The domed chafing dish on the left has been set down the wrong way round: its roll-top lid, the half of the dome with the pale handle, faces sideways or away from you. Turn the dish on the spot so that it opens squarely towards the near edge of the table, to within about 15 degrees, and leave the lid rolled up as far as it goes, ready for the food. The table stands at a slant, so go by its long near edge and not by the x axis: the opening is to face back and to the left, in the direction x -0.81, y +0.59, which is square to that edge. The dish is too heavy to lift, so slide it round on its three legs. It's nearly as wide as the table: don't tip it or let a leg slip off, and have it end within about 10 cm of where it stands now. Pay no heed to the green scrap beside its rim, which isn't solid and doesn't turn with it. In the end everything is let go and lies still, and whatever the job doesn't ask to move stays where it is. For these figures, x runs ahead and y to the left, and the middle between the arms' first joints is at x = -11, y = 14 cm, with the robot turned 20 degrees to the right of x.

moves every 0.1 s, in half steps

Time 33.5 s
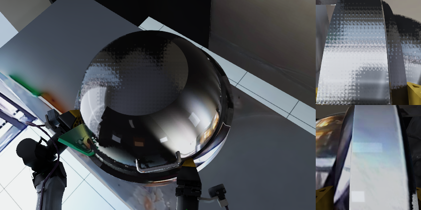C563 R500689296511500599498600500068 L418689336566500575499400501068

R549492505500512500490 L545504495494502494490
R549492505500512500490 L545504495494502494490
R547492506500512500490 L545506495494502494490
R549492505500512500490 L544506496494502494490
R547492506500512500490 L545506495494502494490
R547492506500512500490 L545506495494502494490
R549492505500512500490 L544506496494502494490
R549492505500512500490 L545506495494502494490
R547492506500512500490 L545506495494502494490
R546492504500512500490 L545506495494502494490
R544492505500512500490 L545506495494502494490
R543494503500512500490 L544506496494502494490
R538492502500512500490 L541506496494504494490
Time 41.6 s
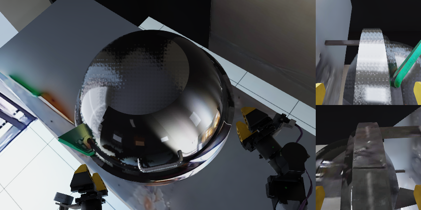C563 R538690330448501585497600498093 L423692293481503598498400503093

hold
hold
R499506498
R499508498
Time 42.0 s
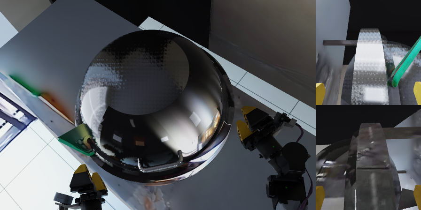C563 R538689330448500586497600498093 L423691293481502598498400501093

R499508498
R499508498
R499508498
R499508498
R499508498
R492508498 L506502503498504501500
R484510495497498499500 L513502507
R473510492497496499500 L523502512498508501500
R467512491497494499500 L532502516498512501500
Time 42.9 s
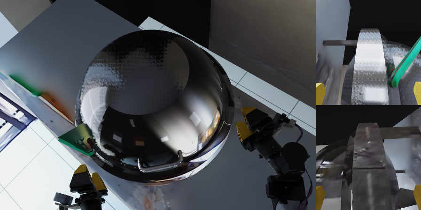C563 R538690330448501586497600497093 L423691293481502598498400501093

R457506489499492498500 L540502523498514501500
R447496491502490499500 L550500527498516501500
R440492490502490499500 L552494533500518500500
R441490489502490499500 L550482532503516501500
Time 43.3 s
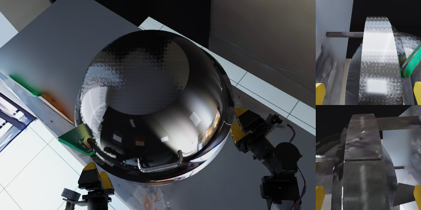C563 R532692330445502584497600496093 L429695295488505599498400505093

R456490490502492499500 L536476528505512502500
R464490493502494499500 L533466527508512502500
R470488491502494499500 L531466526507510501500
R470488491502494499500 L532466525505510502500
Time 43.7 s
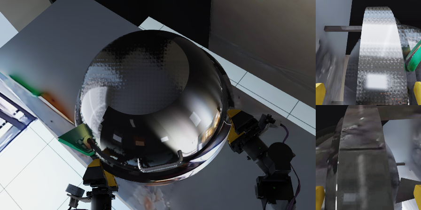C563 R528692329443502582497600495093 L433694297492505600498400505093

R470488491502494499500 L531468524505510502500
R468486492502494499500 L528472521504508503500
R466486492502494499500 L525476520503508501500
R461484492502494499500 L526476522501508502500
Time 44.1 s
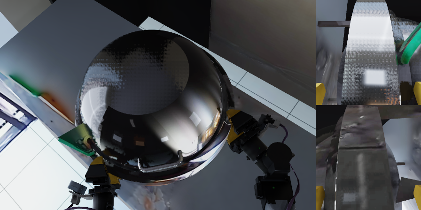C563 R528692329443502582497600495093 L435691299494503600498400502093

R458484491502492499500 L523478521501508502500
R460484490502492499500 L521482518498506501500
R460484490502492499500 L518492515498506501500
R460484490502492499460 L516494516496506500460
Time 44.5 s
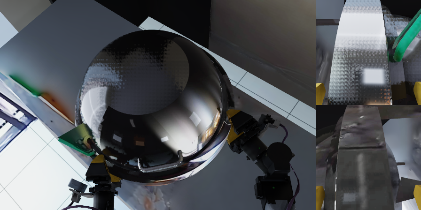C563 R528691329444501583497600497084 L436689299495501600498400501084

R460484490502492499460 L513496516496504500460
R460500490497492499460 L515496515496504500460
R462510489493492499460 L514502513494504501460
R463510491493492499460 L514502513496504500460
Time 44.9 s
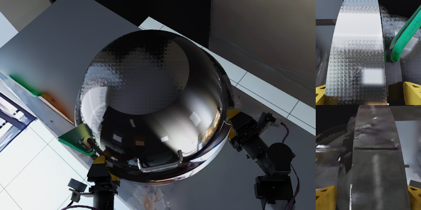C563 R528689330444499583498600500065 L436688300495500600498400500068

R465510490493492499460 L514502513494504501460
R465510490493492499490 L514502513496504500490
R467508491495492498490 L514500513496504500490
R469508490495492498490 L513500511496506500490
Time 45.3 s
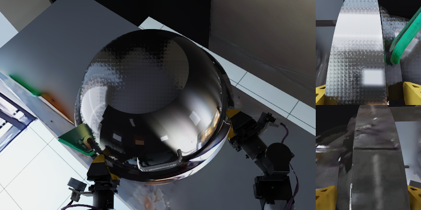C563 R527689330446499584498600500065 L436688300494500600499400500068

R471508489495490498490 L514502508496506500490
R471508489495490498490 L515502506496506500490
R471508489495488498490 L516502505496506500490
R470508487495488498490 L516502505496506500490
R471508489495488498490 L516504505496506500490
R471508489495488498490 L516504505496506500490
R470508487495488498490 L516502505496506500490
R470508487496488500490 L516502505496508500490
R470508487495488498490 L516504505496508500490
R470508487495488498490 L516502505496508500490
R487498489500498500490 L510502506498508501490
R502488492504508500490 L506502506500510500490
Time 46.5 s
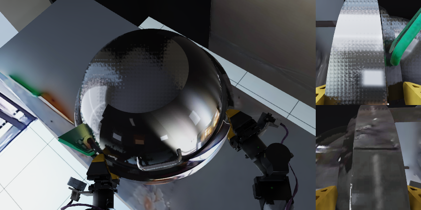C563 R527689330447499585498600500065 L436688301494501600499400501068

R501486486504510500490 L503502510500514500490
R501484481504508500490 L502502512500518500490
R501482477504508500490 L503500514500522500490
R503480476504508500490 L506502515500524500490
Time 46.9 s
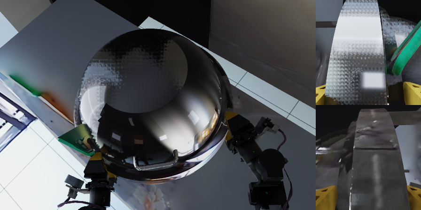C563 R526689328454498589498600501064 L433689302497500600499400500068

R505480472504508500490 L506502515500526500490
R508480468504508500490 L509502516499528498490
R508480466504508500490 L510504517497530499490
R510480465504510500490 L512504518497532499490
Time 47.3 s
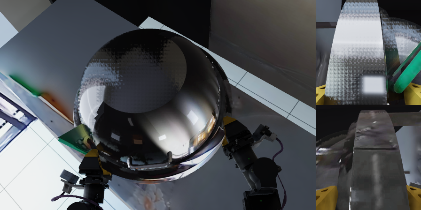C563 R525689325460498592497600501064 L431689304502500600499400500068

R510480465503510498490 L513504520497534499490
R510480465503512498490 L513506520499534498490
R512482464503512498490 L513506520499534498490
R512484464502512499490 L515506519499534498490
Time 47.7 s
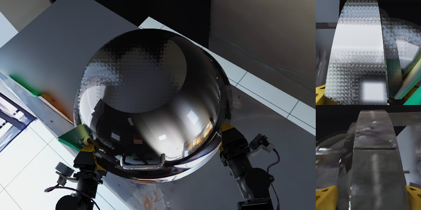C563 R523689320470498595497600501063 L427689309511500599499400501068

R510484465502512499490 L515508519498534497490
R511484466502512499490 L515508519496534497490
R511486466502512499490 L517510518496534497490
R509486467501514497490 L517510518496534497490
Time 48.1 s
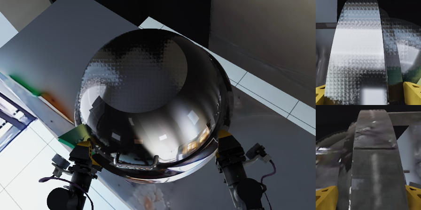C563 R521689315478498597497600501063 L425689313520500598499400501068

R509486467501514497490 L517510518496534497490
R509486467501514497490 L517510518496532497490
R510488469501514497490 L519510517495532496490
R510488469499516498490 L519512517495532496490
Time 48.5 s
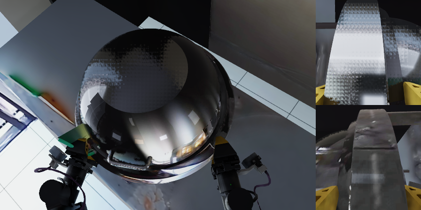C563 R519689310486498599497600501062 L423689317528500596499400501068

R509488470499516498490 L519512517495532496490
R509490470499516498490 L518512520495532496490
R509490470499516498490 L520514519495532496490
R510490472498516497490 L520514519495532496490
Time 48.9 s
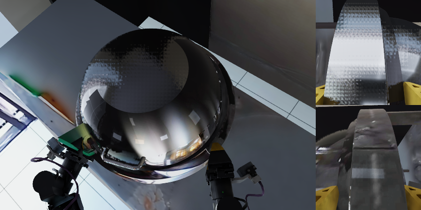C563 R517689306494498600497600501062 L421689322537500593499400501068

R508492473498518497490 L520514519494530494490
R508492473498518497490 L520514519494530494490
R508492473498518497490 L520516519494530494490
R508494473498518497490 L521516518494530494490
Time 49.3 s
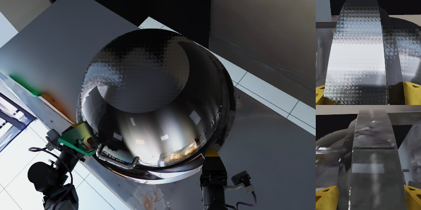C563 R514689302503498600498600502062 L420689326546500589499400501068

R507494476498518497490 L521516518494530494490
R507494476497518495490 L522516520493530495490
R505496476497518495490 L521516521493528495490
R505496476495520496490 L521518521492528493490
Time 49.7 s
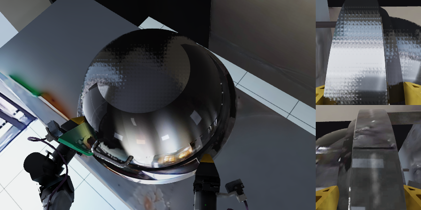C563 R511689299511498599498600502061 L419689331554500584499400501068

R503496477495520496490 L522518520492528493490
R503498477495520496490 L522518520492528493490
R503498480495520496490 L523518521492528493490
R504498482495520496490 L523520521492528493490
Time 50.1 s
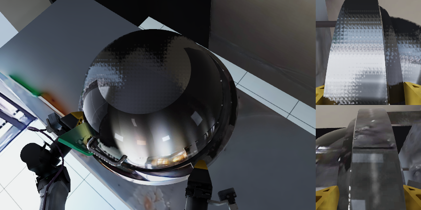C563 R507689294519499598498600502061 L419689335562500578499400501068

R503498485494522494490 L524520523492526493490
R503498489496522493490 L525520525492526493490
R503498494496524493490 L525520525491524491490
R503500496496524493490 L524522528489524492490
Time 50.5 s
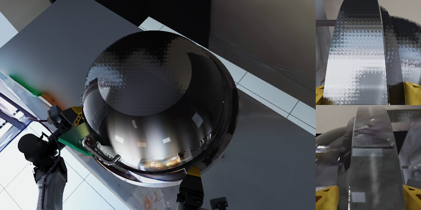C563 R503689290526499597497600501061 L419689339570499571499400501068

R502496503496520493490 L525516525492518493490
R505494509497516495490 L524510523494514494490
R507492512499512494490 L525508520495510496490
R505492513499508494490 L525504520495508496490
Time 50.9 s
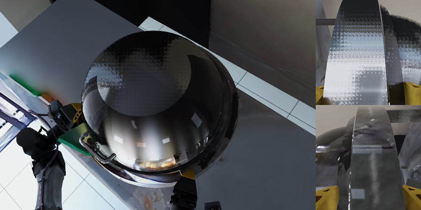C563 R500689289531500595498600501061 L419689341574499567499400501068

R506490515499506494490 L524502519496506497490
R514490517499502494490 L524502510496502497490
R521490521499500494490 L524502503495498496490
R524490523499498494490 L526504497497494495490
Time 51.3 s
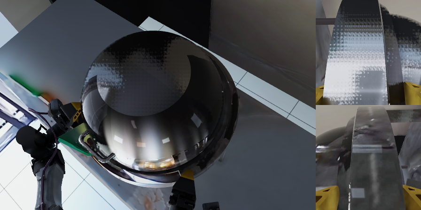C563 R499689289531500595498600501061 L419689342575499566499400501068

R524492523499498494490 L524504498497494495490
R524490523499498494490 L525504500495494496490
R524490523499498494490 L527504499
R524492523499498494490 L527504499
R524492523499498494490 L527504499
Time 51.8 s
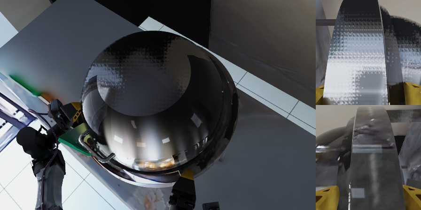C563 R499689289531500595498600501061 L419689342574499567498400501068

R524492523499498494490 L525504500
R523492521499498494490 L524504498
R517492518500496496490 L524504498
R514492517500496496490 L524504498
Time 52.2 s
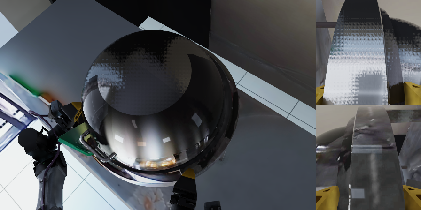C563 R501689290531500595498600501061 L419689342571499570498400501068

R510492513500496496490 L521504497497506499490
R502492508 L516504496497506499490
R497492502 L510504494497506499490
R495492498 L508504493497508499490
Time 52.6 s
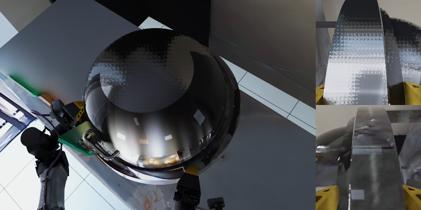C563 R502689291530500596498600501061 L421689343571499571498400501068

R496492500 L508504493497508499490
R496492500 L508504493497506499490
R497492499 L508504493497506499490
R498492501 L508504493497506499490
R500492500 L508504493497506499490
R498492501 L508504493497506499490
R500492500 L506504494499506498490
R500492500 L506504494499506498490
R498492501 L506504494499506498490
R497492499 L506504494499506498490
R497494499 L506504494499506498490
R496494497 L504502495
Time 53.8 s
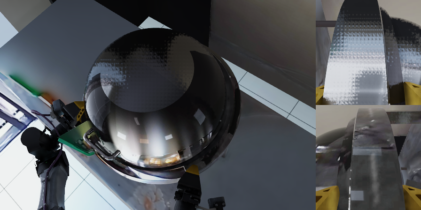C563 R503689291530500595499600500061 L421689343571499570498400501068

R495494498 L504504495
R495494498 L504502495
R495494498 L504502495
R495494498 L504502495
R496494497 L504502495
R496494497 L504502495
R497496499 L504502495
R496496497 L504502495
R496498497 L504502495
R497498499 L504502495
R497498499 L504502495
R497498499 L504502495
R497498499 L504502495
R497498499 L504502495
R497498499 L503502496
R497498499501500497534 L504502495499504498526
R497498499501500497534 L504502495499504498526
R497498499502500503527 L501502497500502500523
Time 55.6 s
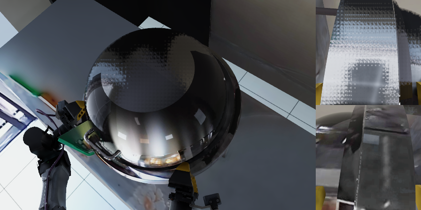C563 R497688292522500598512599497092 L424689341576499565493401508093

R528508496505514522500 L480496509508490507500
R549514498507520528500 L477496513515488510500
R549514498508520530500 L477496513516486512500
R545512498508518530500 L477494513517486514500
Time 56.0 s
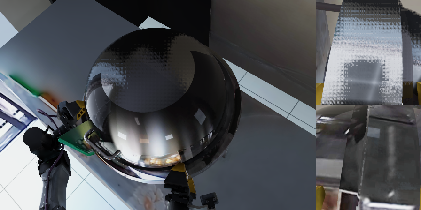C563 R497688292521500598513599497092 L425689340577499564490401511093

R546512476507518528500 L447496511518486515500
R542508456506514527500 L416496510517486518500
R531498457507510526500 L415494511517486518500
R528482448510506526500 L388498512513480516500
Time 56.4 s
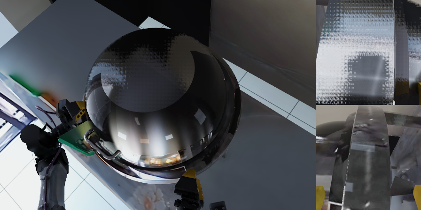C563 R503691287526503596510599494092 L425688339582500558494400508093

R530480438512504525500 L364504514510474510500
R534488426510504522500 L362500499509464509500
R536488425510506522500 L369494483507456508500
R523488439512504521500 L397482459506452506492
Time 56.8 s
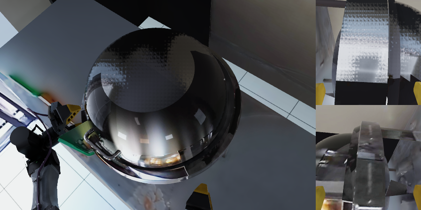C563 R509690278528503596509599494092 L418689337582500557495400508093

R514492451512504521500 L420458442509450509492
R507494467509502520500 L430432448517452514495
R502500478508502518500 L431412449524450519493
R498498488508502518500 L430416448523446521493
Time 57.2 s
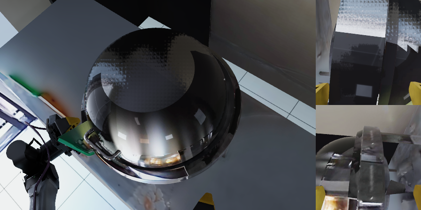C563 R512688272528502596508600496092 L419688326580501560492401512082

R495500491508502518500 L431432447519442517500
R496502493505502518500 L437418444521442518493
R496502493505502518500 L444406437523444521493
R496502493505502518500 L448396435524448523495
